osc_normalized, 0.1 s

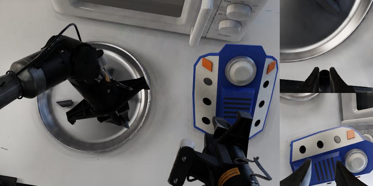R 198 -147 179, 64 19 -74, 76 -16 63, 30. L 207 30 93, -22 -37 -90, 54 -82 20, 12. Camera 83 -32 893, 22 4 -98, 18 -98 0

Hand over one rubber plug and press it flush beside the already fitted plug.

[-0.012, 0.021, 0.006, -0.056, -0.037, 0.092, 0.39, 0.002, -0.034, 0.021, -0.033, 0.010, 0.017, 0.86]
